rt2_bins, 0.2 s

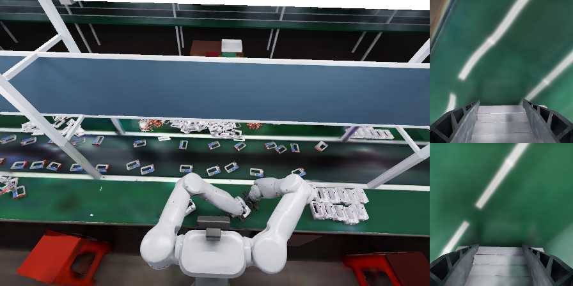R 328 -223 14, -14 19 -97, -81 -59 0, 46. L 281 -165 14, 12 -18 -98, 80 59 -1, 47. Camera -98 0 1263, 62 1 -79, 3 -100 1

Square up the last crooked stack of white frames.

0 129 120 129 125 127 110 140 126 136 129 131 130 109 113
